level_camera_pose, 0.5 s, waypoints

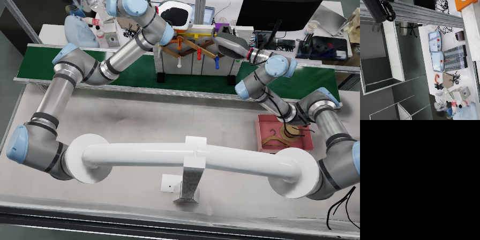R 217 952 884, 4 42 91, -100 0 4, 80, tips -31 83 208, -28 177 208, -24 122 123, -46 121 109, -64 115 91. L 4 931 918, 1 90 43, 100 1 -4, 79, tips 37 84 204, 31 177 204, 26 121 119, 47 120 105, 66 113 87. Camera 1623, 0 92 40, 100 0 0
R554738471504542591400500504080t500500500i500500500m500500500r500500500l500500500 L501733480501590543600501496079t500500500i500500500m500500500r500500500l500500500

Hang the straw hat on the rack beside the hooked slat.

R567748448512550586401504512096t501495501i502505500 L509710460527596512593471524087t500501500i500499500
